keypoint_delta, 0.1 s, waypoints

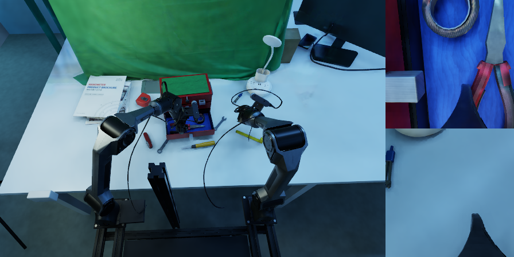R 299 830 592, 43 75 50, 77 0 -64, 38. L -37 857 564, 20 97 14, 10 13 -99, 51. Camera 914, 0 84 54, 100 0 0

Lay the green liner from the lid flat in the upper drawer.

R501500500503499498496500503 L498423485504503524510483530
